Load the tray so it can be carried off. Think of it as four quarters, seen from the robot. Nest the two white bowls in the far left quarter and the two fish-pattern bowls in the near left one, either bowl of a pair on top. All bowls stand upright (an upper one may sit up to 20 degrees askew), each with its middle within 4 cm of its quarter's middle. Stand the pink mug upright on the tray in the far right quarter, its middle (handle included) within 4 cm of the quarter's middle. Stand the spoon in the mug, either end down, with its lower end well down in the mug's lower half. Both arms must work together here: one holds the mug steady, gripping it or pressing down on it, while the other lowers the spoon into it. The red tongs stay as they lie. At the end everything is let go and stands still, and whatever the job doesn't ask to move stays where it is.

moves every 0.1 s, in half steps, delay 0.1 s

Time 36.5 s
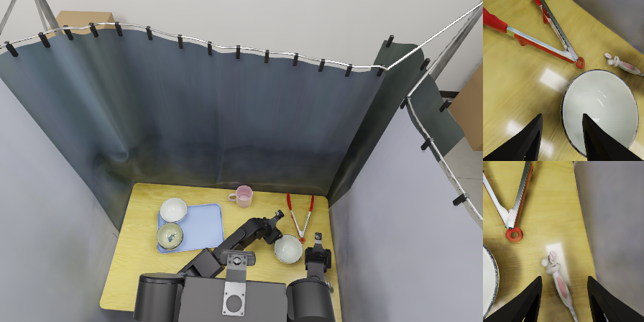C555 R592816351534576556594473480045e579798248 L550815371564575517550476417040e454801323

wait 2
L504510500
L508518499
L516542499
L524558496e507494512
L526564494498500504496e509494513
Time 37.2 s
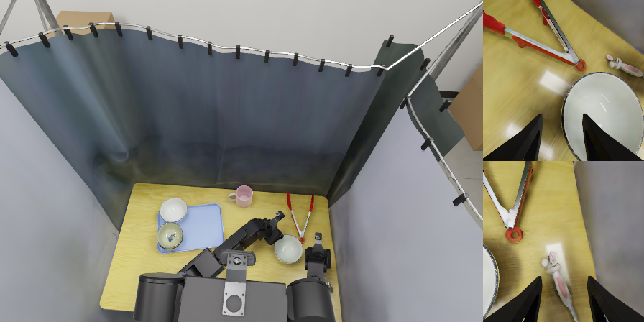C555 R592816351534576556594473480045e579798248 L553820371565573519550476417040e454800324

L524556494
L514540499
L512526499
L514506497e507494510
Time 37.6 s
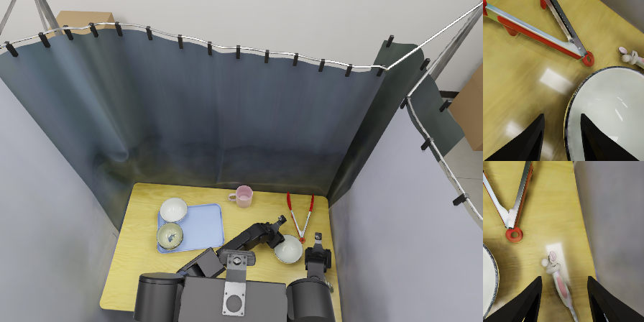C555 R592816351534576556594473480045e579798248 L554828371564575518551477417036e455800325

L514498495e507494510
L512496497500502500481
L506498500500500500481
L506498500500500500491
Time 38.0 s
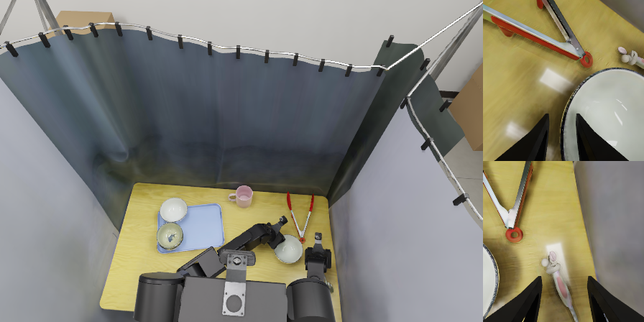C555 R592816351534576556594473480045e579798248 L555828371564575518550477417021e455799327

L504500500
L504500498
L504500498
L506500498498500498484
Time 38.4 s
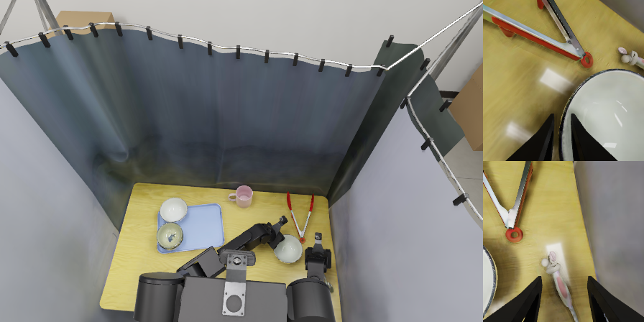C555 R592816351534576556594473480045e579798248 L555828371564575518550477417017e455799327

L504500498498500498484
L502500498500500500492
L502500500500500500492
L502500498500500500492
L502494500
L502486500
L502474500
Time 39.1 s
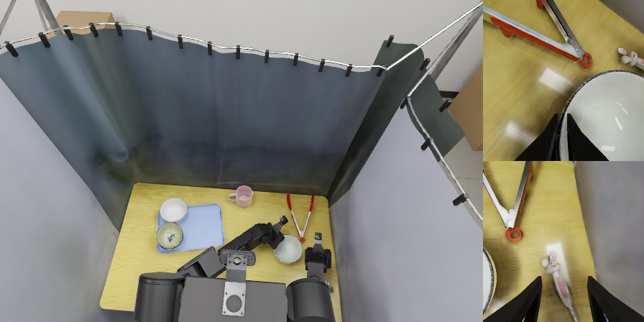C555 R592816351534576556594473480045e579798248 L556829370563575517550477417009e456799327

L502464502
L502460504e491490519
L506460504504502494492e492488523
L504468506508504495492
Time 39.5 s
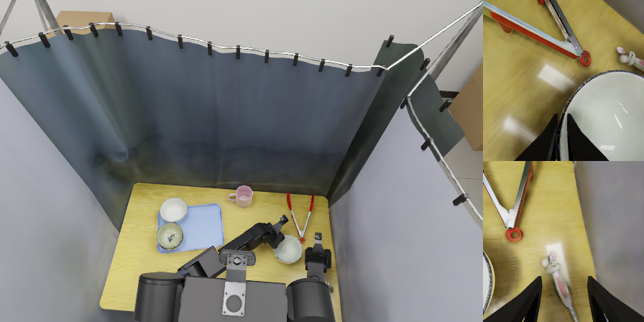C555 R592816351534576556594473480045e579798248 L557825370563576516551475417009e456798328

L495482508
L492488505
L492488505
L492488505
L492488505
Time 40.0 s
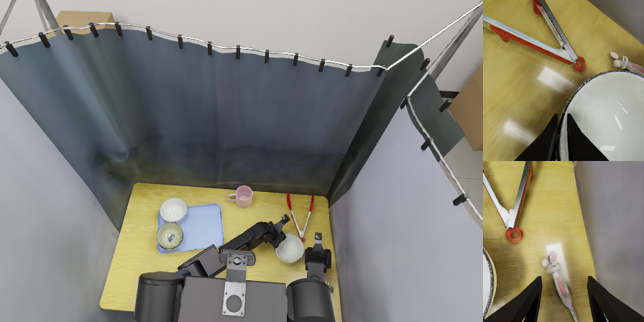C555 R592816351534576556594473480045e579798248 L557825370563576516550475417009e456798329

L496490504
L500492502
L500494502
L500496502
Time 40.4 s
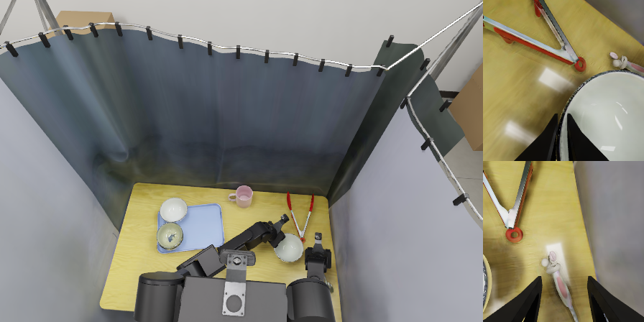C555 R592816351534576556594473480045e579798248 L556824370564575517550476417009e455798329

hold
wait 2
L486498503500496500492
L472496506500492500492
L439492512500484500492
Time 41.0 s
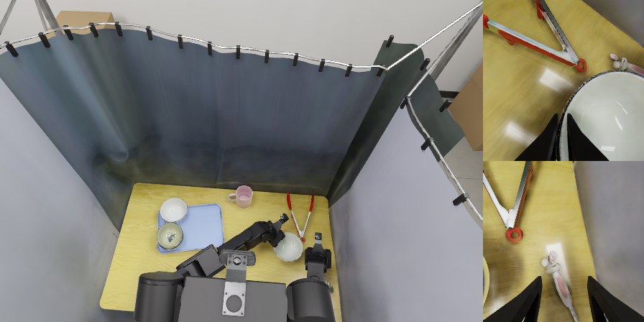C555 R592816351534576556594473480045e579798248 L555822371564575518551477417009e453798329

L415490514498476500492
L387486522498468498492
L377480524500466498492
L371474525500464498492
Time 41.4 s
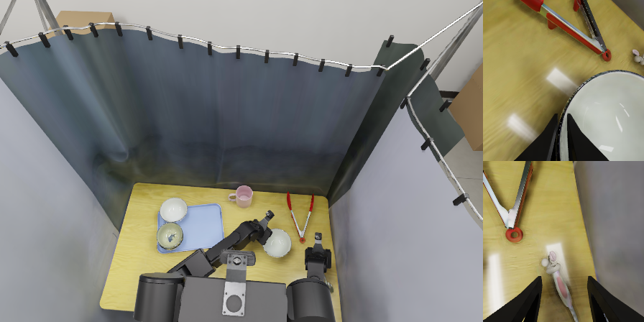C555 R592816351534576556594473480045e579798248 L535820375558576530567477429009e441800322

L371474525500464498492
L373474525502464498492
L371476525502464498492
L369476525500464498492
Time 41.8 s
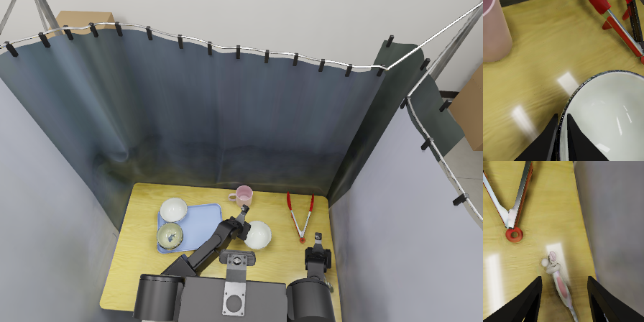C555 R592816351534576556594473480045e579798248 L513816380550575542580477445009e429801315

L367478525500464498492
L368478527500462498492
L367480523500462498492
L369480523500464500492
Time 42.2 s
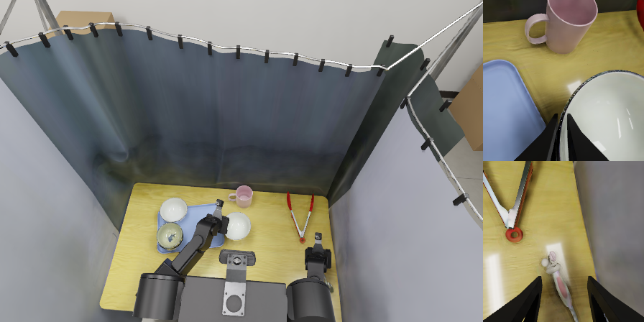C555 R592816351534576556594473480045e579798248 L485811386537575555592477469009e417799307

L367480523498464500492
L365480523498464500492
L363480523500464500492e466490468
L363484521500464500492e470490470
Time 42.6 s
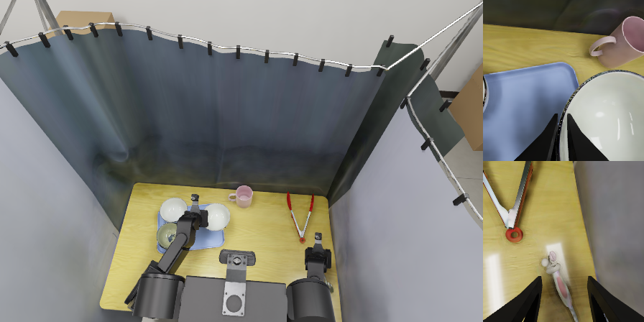C555 R592816351534576556594473480045e579798248 L463807391525575562597477489009e410797303

L363484521498462500492
L361488522498462500492
L359494524498460500492
L363518523496462502492
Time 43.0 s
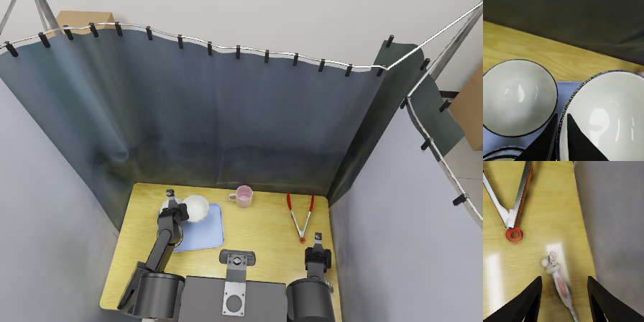C555 R592816351534576556594473480045e579798248 L436802396508574567596476515009e404794299

L373536521496466502492
L397558513494472500492
L418576506494478500492
L450586497492486499492
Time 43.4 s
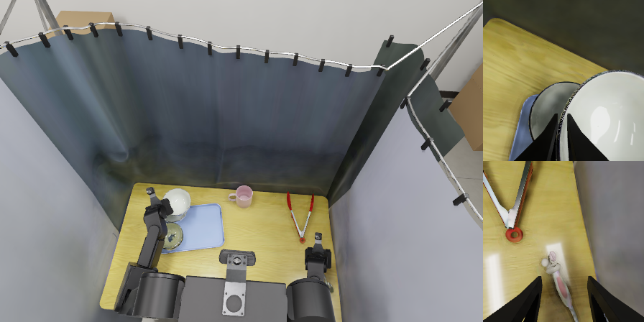C555 R592816351534576556594473480045e579798248 L420806401497572569593476529009e402793297

L469584490490490497492
L487564491492494497492
L495548490494496496492
L493532492496496496492
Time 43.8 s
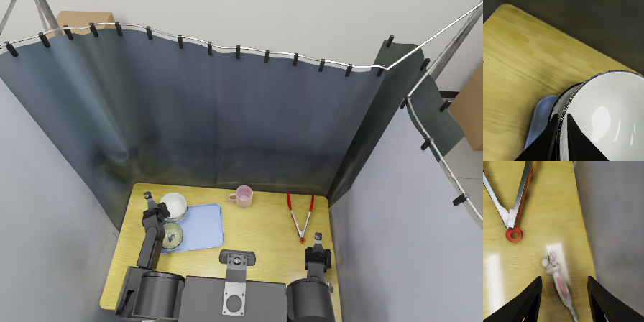C555 R592816351534576556594473480045e579798248 L415817401493574567592478533009e403794295

L495524492496496496492
L495520492496496496492
L495518492
L495518490496498498523
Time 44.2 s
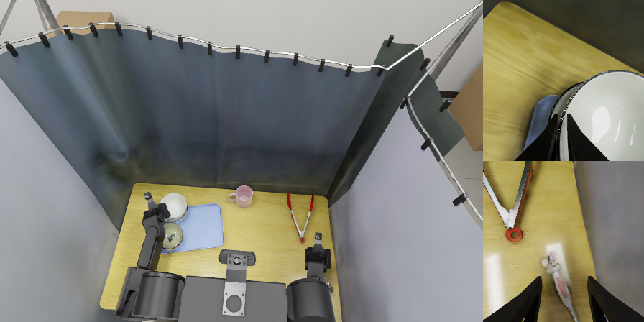C555 R592816351534576556594473480045e579798248 L415818401494574567592478533009e403794295

L495518490496498498523
L495516492496498498519
L500516494
L500512494
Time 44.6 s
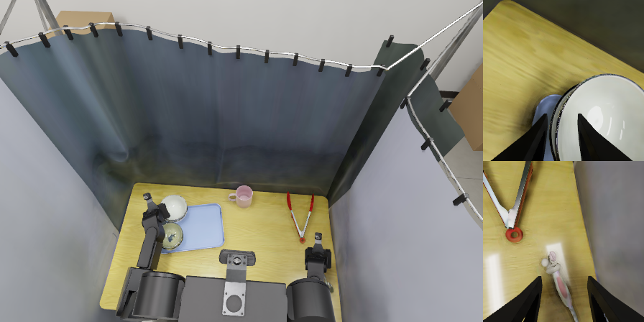C555 R592816351534576556594473480045e579798248 L414819400494574567591477534030e403794294

L500508496
hold
hold
hold
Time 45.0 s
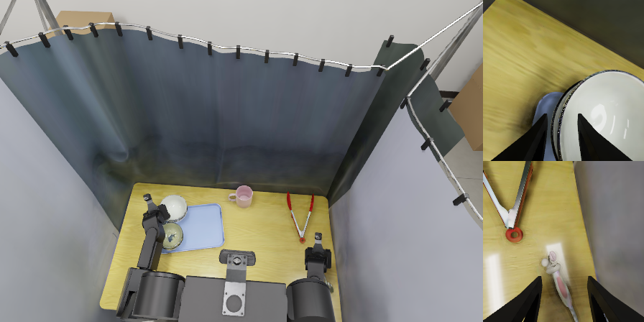C555 R592816351534576556594473480045e579798248 L414820400494575566591477535030e403794294

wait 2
L498488500
L496476498
L498454500
L500436502506506504500
L528430500511518507500
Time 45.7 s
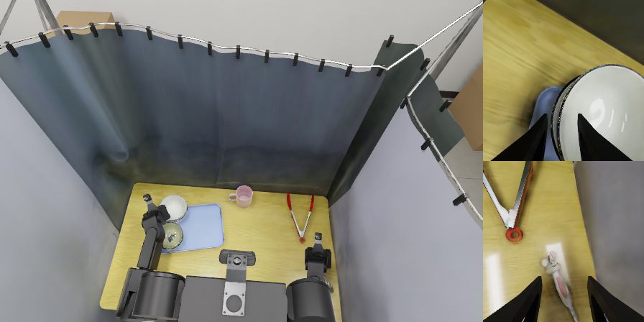C555 R592816351534576556594473480045e579798248 L415817398496577564591476535030e403794294

L552434496511526509500
L596452491511540509500
L625468485509550511500
L633482481509552511500
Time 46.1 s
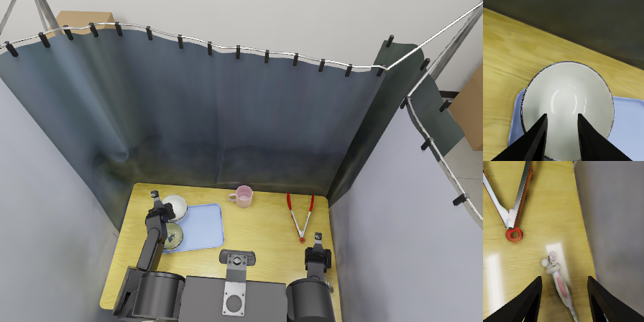C555 R592816351534576556594473480045e579798248 L431809397508573568597479512030e401793295

L635486483509552511500
L634490491509552511500
L638486501509552509500
L637482515511552509500e529504566
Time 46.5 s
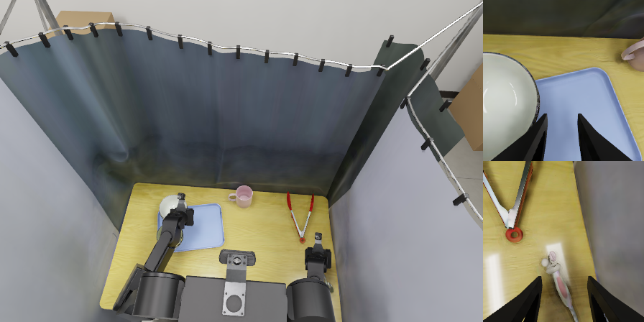C555 R592816351534576556594473480045e579798248 L453810394524573564597485480030e403793299

L640490518509552507500e539504575
L634500527505548508500
L629504533505548510500
L623502540505548510505
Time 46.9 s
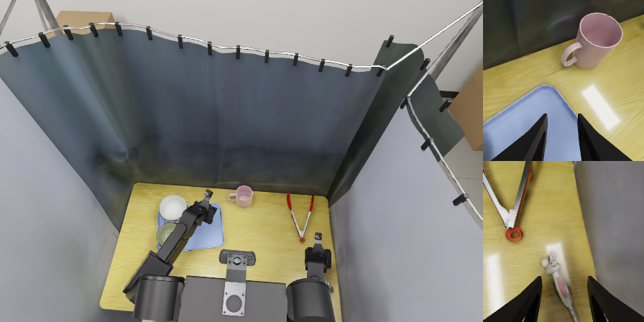C555 R592816351534576556594473480045e579798248 L483807399544571555582493443030e410792316

L621506542505546510505
L605506541505540508500
L593508536503534508500
L570510529503526508500
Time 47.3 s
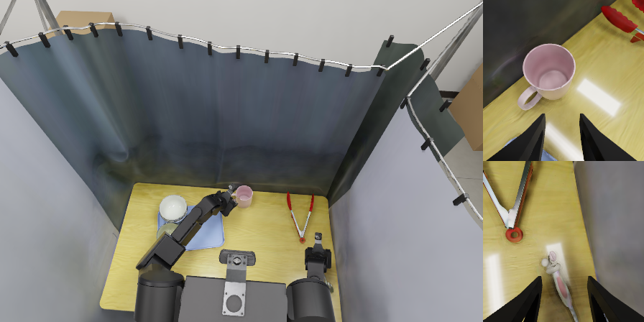C555 R592816351534576556594473480045e579798248 L502807405555571544564498423034e418789332

L558508524501522508500
L539506513500514506500
L525504510500508504500
L514504501500506502500
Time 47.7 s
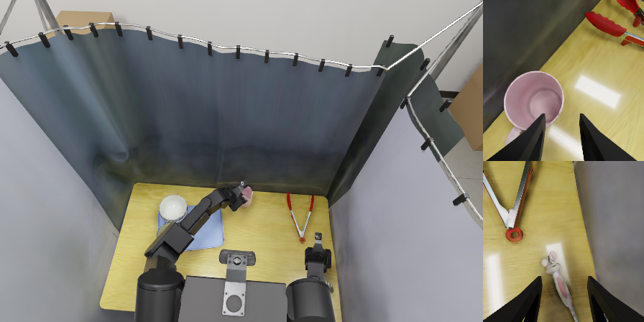C555 R592816351534576556594473480045e579798248 L512808410558572537554501416034e424785341

L506502502
L506498500
L506496500
L506496500
L506496500
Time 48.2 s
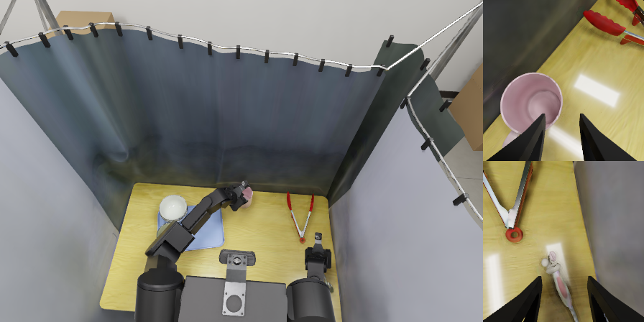C555 R592816351534576556594473480045e579798248 L512808410559572536552500415034e425784342

L504498500
hold
hold
hold
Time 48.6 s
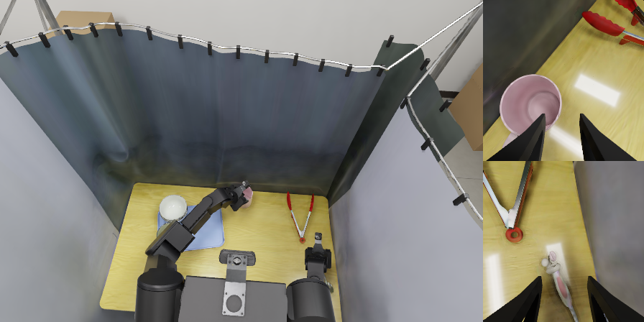C555 R592816351534576556594473480045e579798248 L513808410559572536552501414034e425784343

hold
L504506504502500502500
L509512507504500502500
L515528513506500506500
L519540517508500505500
L521544515506500506500
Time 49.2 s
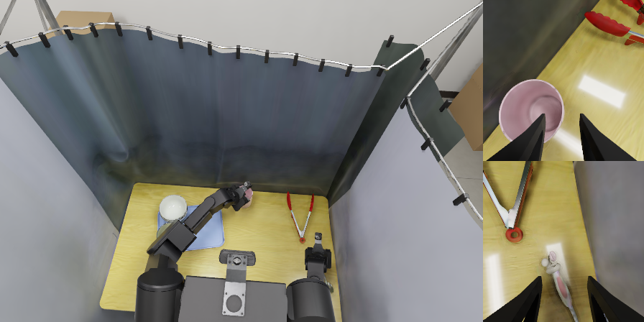C555 R592816351534576556594473480045e579798248 L515811412558571540552505415034e427784343

L517542513502500506500
L509528511502500506496
L503516510
L500508504
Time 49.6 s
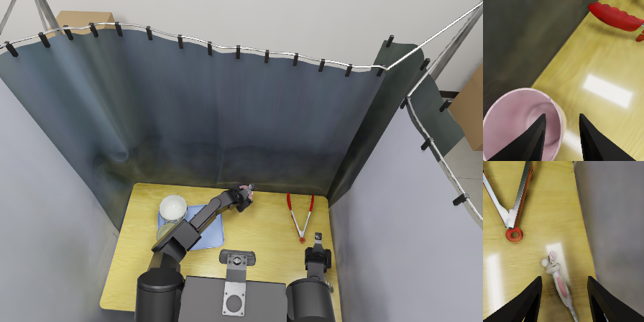C555 R592816351534576556594473480045e579798248 L518817414556572541551509415032e431784345

L500506502
L500502500502500500487
L500500500502500500487
L498502500500500502493
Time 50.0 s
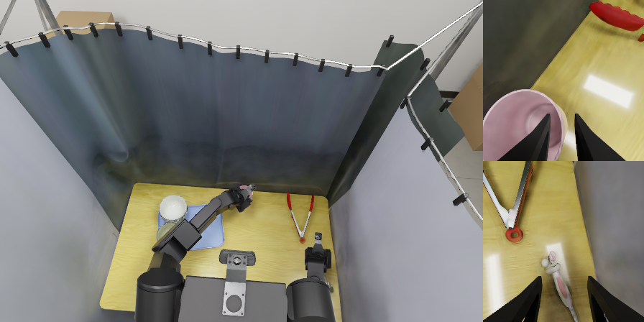C555 R592816351534576556594473480045e579798248 L519818414556572542551510415020e431784345

hold
hold
hold
L500500500500500500484
L500500500500500500484
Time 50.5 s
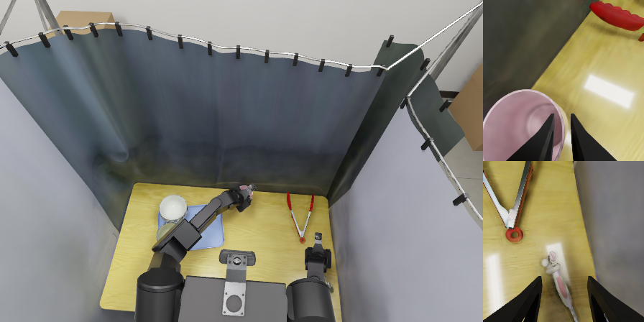C555 R592816351534576556594473480045e579798248 L519817415556572542551510415012e431784345

L500502500500500500494
L500502500500500500494
L500502500500500500494
L500496496498500498494
L499494492494500496494
L499484488492500495494
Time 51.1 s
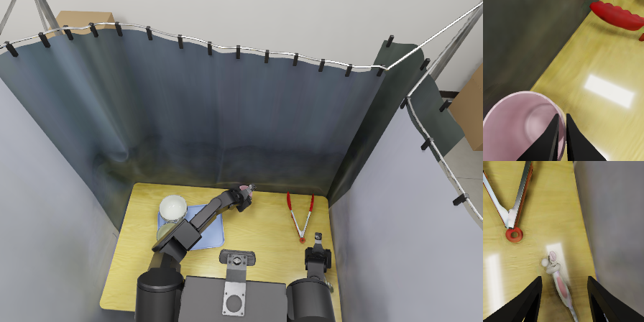C555 R592816351534576556594473480045e579798248 L519818414556572541551509415007e431784345

L497478488489498493494
L497478492493498492494
L498478496497498492494
L498484498
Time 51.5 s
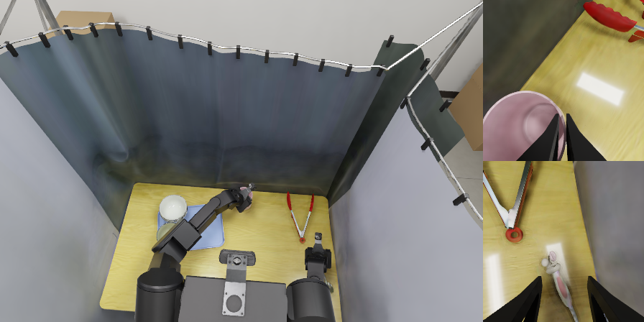C555 R592816351534576556594473480045e579798248 L519816412557574536551503414007e431784345

L498486500
L496488502
L496488502
L496488502
L496488502
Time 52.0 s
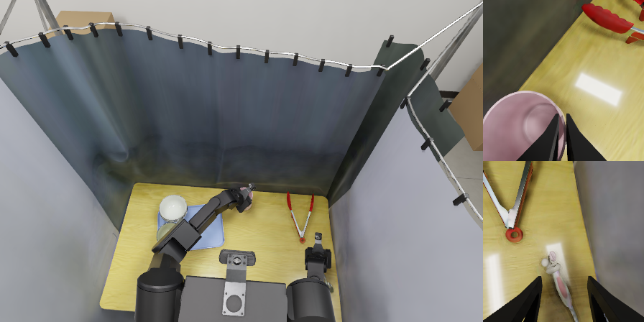C555 R592816351534576556594473480045e579798248 L519816412558573536551502414007e431784345

L496492502
L498496502
hold
hold
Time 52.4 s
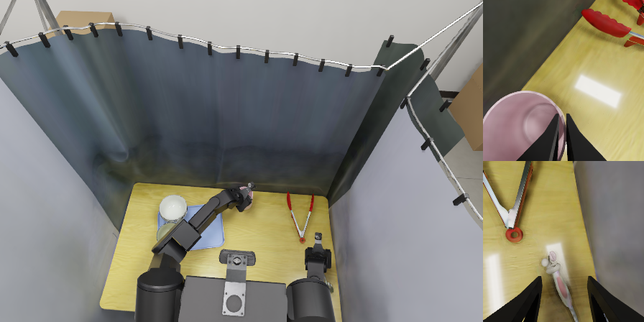C555 R592816351534576556594473480045e579798248 L519814412559572536552501414007e431785344

L490498497500494500494
L484498495500490500494
L469494486502478500494
L451492483502464502494
L442486472502458500494
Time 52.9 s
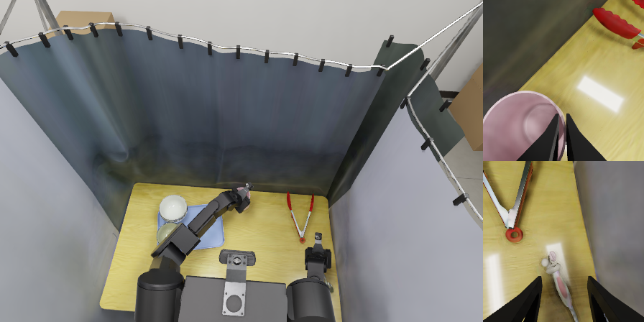C555 R592816351534576556594473480045e579798248 L513814410551573546566501425007e430789338

L442482468502454500494
L442474468502452498494
L444474470504450496494
L450474471504452496494
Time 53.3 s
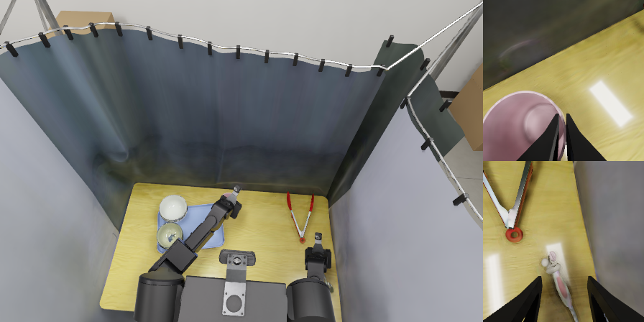C555 R592816351534576556594473480045e579798248 L497812405529573562589504454007e429796325

L460476469502454494494
L458474477502452496494
L453478483502452496494
L459482493502456496494
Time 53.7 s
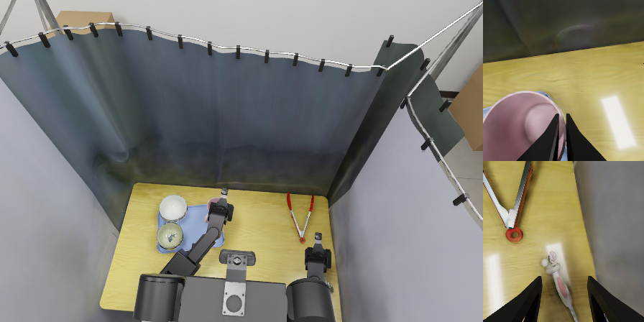C555 R592816351534576556594473480045e579798248 L487809401508573568599504485007e432801318

L460486497500460496494e547514481
L469490512500466496494e546510493
L471496522500470496494
L472516532498476500494
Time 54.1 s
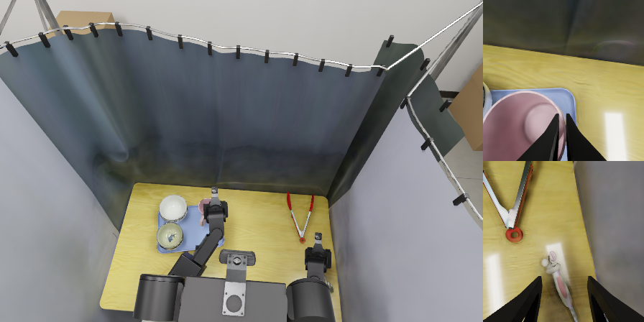C555 R592816351534576556594473480045e579798248 L477805401490572569599502512007e439803315

L471528542498478502494
L484546531498484502494
L497556518496492500494
L506552506494498498494
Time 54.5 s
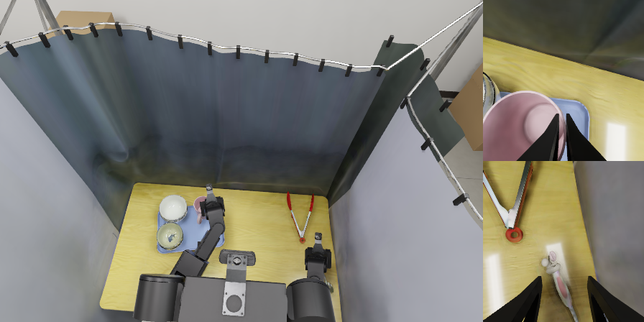C555 R592816351534576556594473480045e579798248 L472811408481571568597501525007e442803316

L504538500
L506524498
L508514497
L508510499
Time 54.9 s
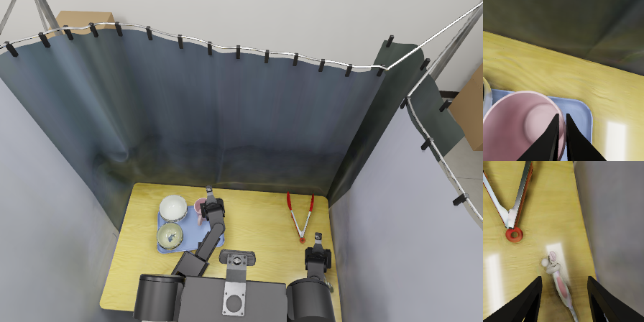C555 R592816351534576556594473480045e579798248 L471815408480572567597502526007e443803315

L508508499
L510510499498500500520
L510510499498500500520
L508506499498500500517
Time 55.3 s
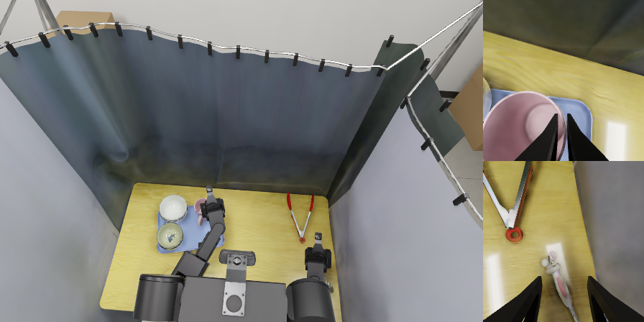C555 R592816351534576556594473480045e579798248 L472815408481572567597502526016e443803315

L502504500
hold
hold
hold
